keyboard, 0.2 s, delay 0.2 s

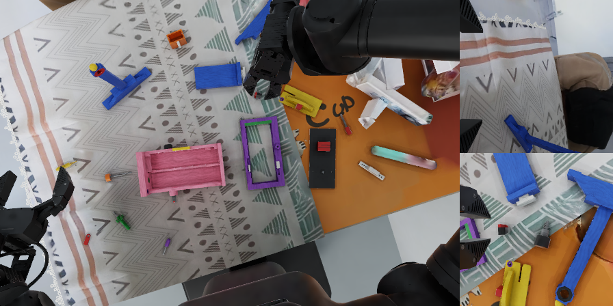R 79 727 146, -6 98 -19, 96 1 -27, 29. L -421 685 -32, -7 60 80, 100 2 8, 108. Camera 808, 1 100 -1, 100 -1 0

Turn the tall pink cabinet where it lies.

R> a18 r6 s18 k1 e7
